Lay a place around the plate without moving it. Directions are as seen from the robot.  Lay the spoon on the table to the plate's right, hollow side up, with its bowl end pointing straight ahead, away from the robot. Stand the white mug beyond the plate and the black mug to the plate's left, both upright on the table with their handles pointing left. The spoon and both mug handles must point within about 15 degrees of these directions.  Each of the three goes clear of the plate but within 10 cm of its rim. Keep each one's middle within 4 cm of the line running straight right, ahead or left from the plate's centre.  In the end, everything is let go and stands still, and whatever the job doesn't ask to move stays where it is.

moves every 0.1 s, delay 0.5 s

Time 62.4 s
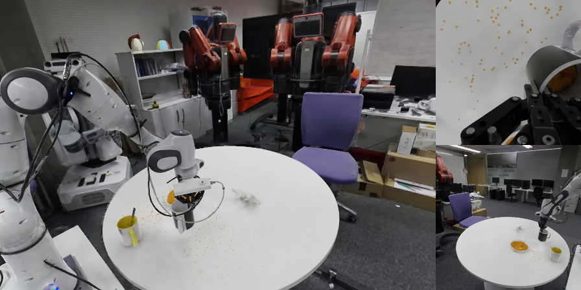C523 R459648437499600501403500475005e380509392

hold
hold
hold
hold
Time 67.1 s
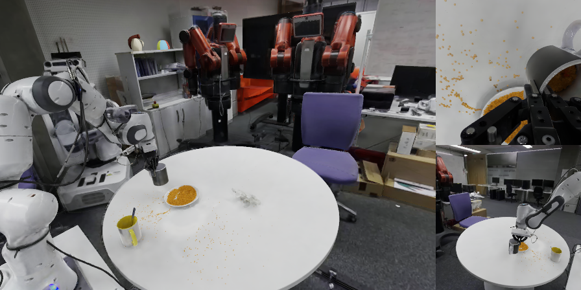C523 R401647510502600501531499595005e362517418

R500518511501505502495
R500517511501504502495
R500518511502504501495
R500516511502504501495
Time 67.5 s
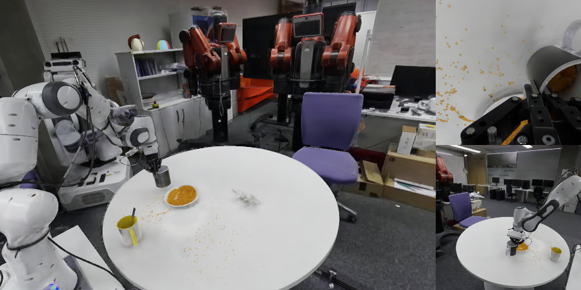C523 R402653514502600499541500591005e362522424

R500514510502503501495
R500511510502503501495
R500509510502502501495
R500508510502502502495
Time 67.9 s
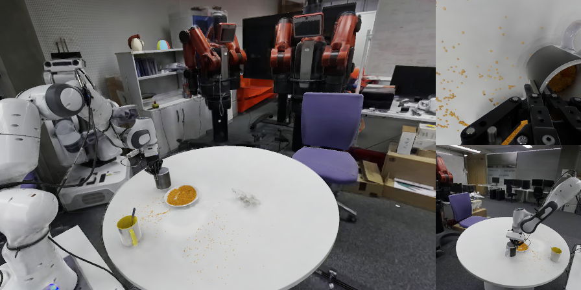C523 R402656514501600498543501590005e362524425

R500508509502502502495
R500508508
R501507505
R501504503
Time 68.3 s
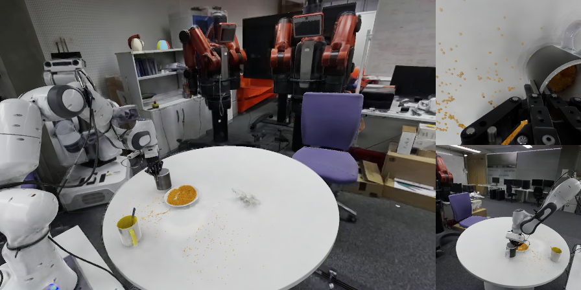C523 R402657514502600498544501590005e362525427

hold
hold
R500499498
R500499498
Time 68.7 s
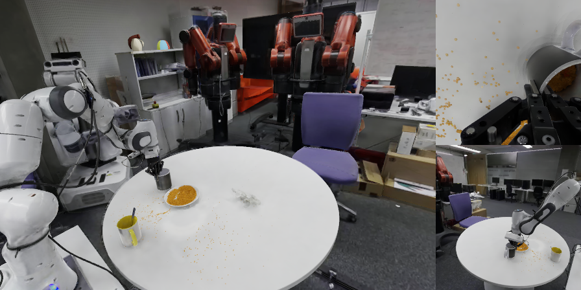C523 R402659516500600500547500588005e362526428

R500499498
R500499498
R499499498
R499499498
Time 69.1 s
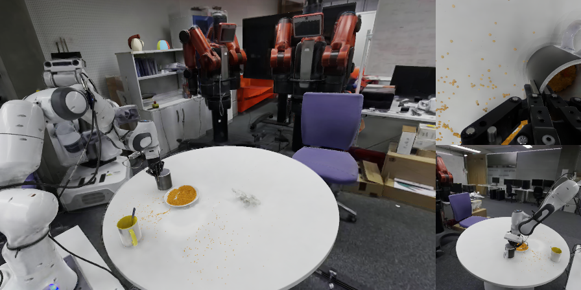C523 R402660517500600500547500589005e362527429

R499499498
R499499498
R499499498500500500516
R499499498500500500516
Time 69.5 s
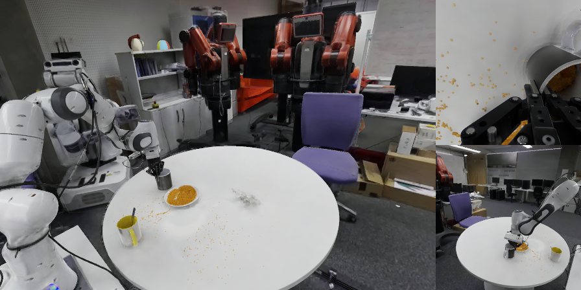C523 R402660517500600500546500589005e362527429

R499499498500500500515
R499500498500500500505
R499501497
R499501497
R499501497
R499501497
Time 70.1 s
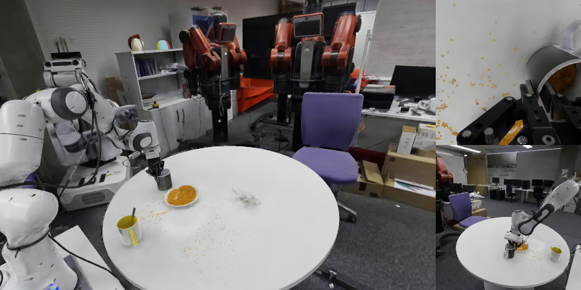C523 R402659517500600500546500589018e362527429

R499501498
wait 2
R500482500500500500516
R500464501500500500516
R503451487500501500513
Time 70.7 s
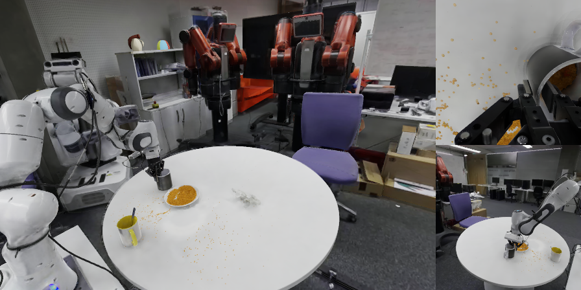C523 R402659517500600500546500589021e362527428

R506443472499503500500
R509456456498503499500
R511472446497503499500
R510486442497503499500
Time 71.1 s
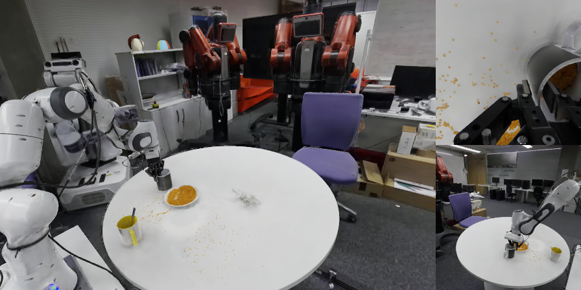C523 R402658517500600501546499589028e362525427

R506495455497502499500
R507498458
R509497459499501498500
R512497454
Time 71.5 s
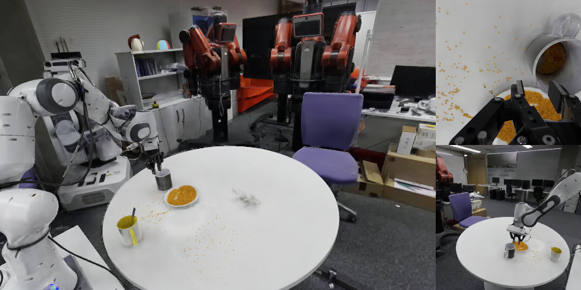C523 R404644512499600503548498588036e362518419

R511496464500501498500
R509495462
R507494459500501498500
R506495454500502498500
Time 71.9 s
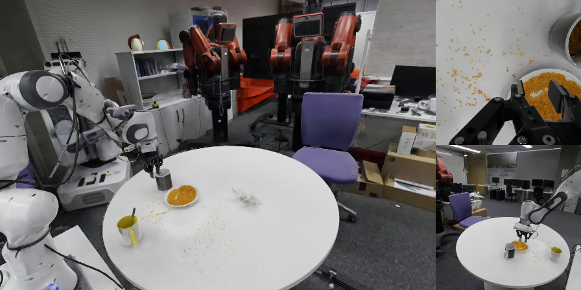C523 R406642498499600500551500586036e361512410

R505495463
R503495462
R501495460501502498500
R501496455501502498500
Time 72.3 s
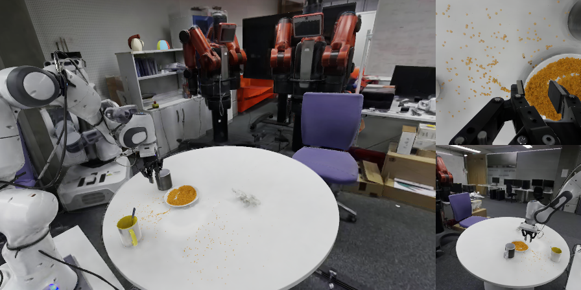C523 R408642487499600500553501585036e362508404

R502495464501503498500
R500495463501503498500
R498494462501504498500
R497496457501504497500
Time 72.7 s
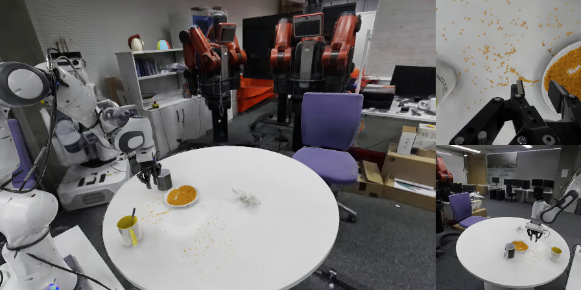C523 R408642475498600499554501584036e362505396

R499495467501504497500
R497495465501504497500
R496495464501505498500
R496496461501505498500
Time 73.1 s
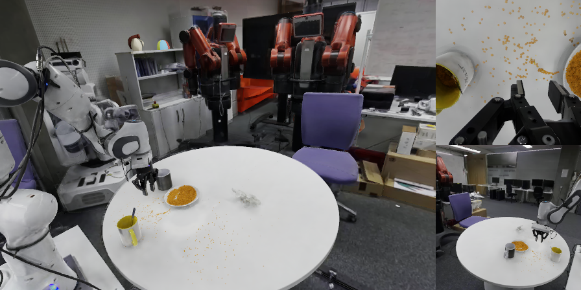C523 R407643463498600500554501584036e361502387

R498495467501505498500
R499495472501505497500
R499494477502504497500
R500495480501504497500
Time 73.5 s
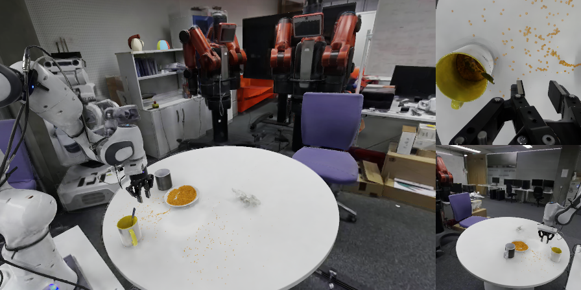C523 R404644451498600499556502583036e361500378

R502495483501504497500
R504495487501504497500
R505495490501504497500
R506495492501503497500
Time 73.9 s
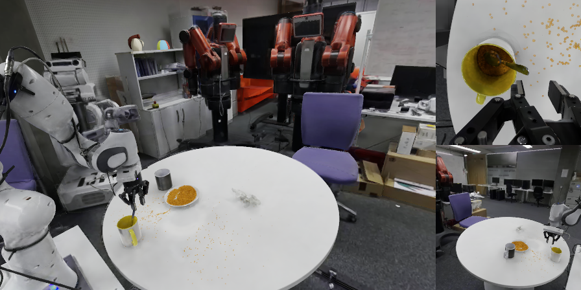C523 R401644441498600499557502582036e359500369

R507495492501503497500
R507495492500503497500
R508495493500503496500
R508495496500503496500
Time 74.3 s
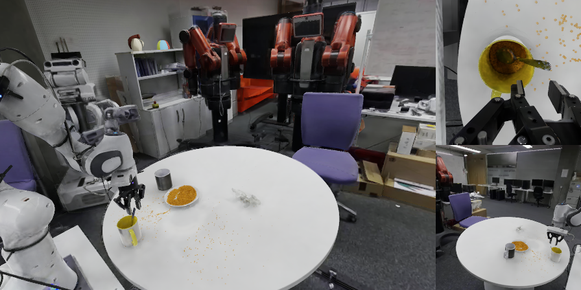C523 R399644435497600499558502581036e357500362

R509495498500503497500
R510495501500503497500
R511495502500503497500
R511495502500503497500
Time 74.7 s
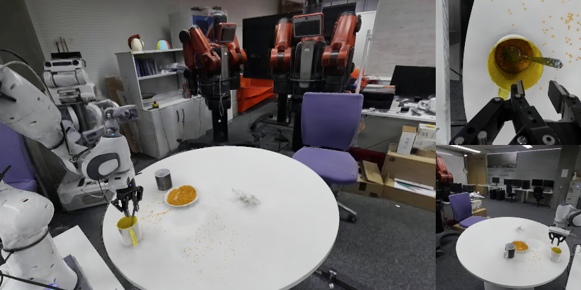C523 R398645432497600500559502581036e356500359

R511495502500503497500
R510495502500502497500
R508496502
R505498502
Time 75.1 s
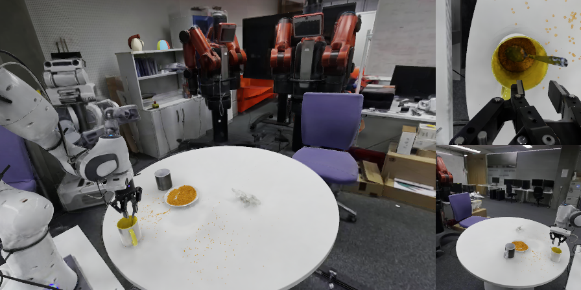C523 R398644431497600500559501581036e355500358

R502499502
hold
hold
hold
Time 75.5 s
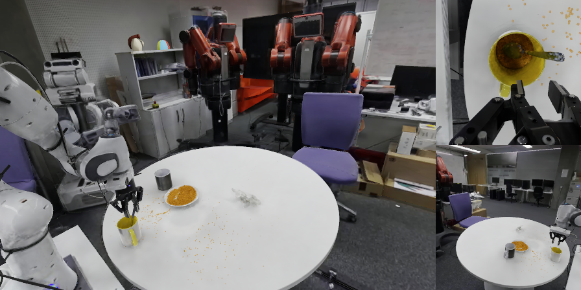C523 R399644431499600501560500580036e355500357

hold
hold
hold
hold
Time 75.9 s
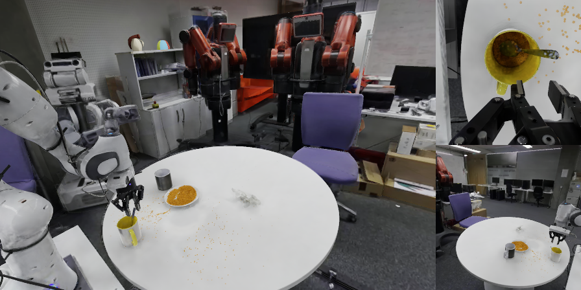C523 R400643432500600501561499579036e355500357

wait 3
R501504499499508500500
R502507498499517500500
R502509498500523500500
R503510500500526500500
R503511501501528500500
R502512502502529500500
R501512503502530500500
R500512502502530501500
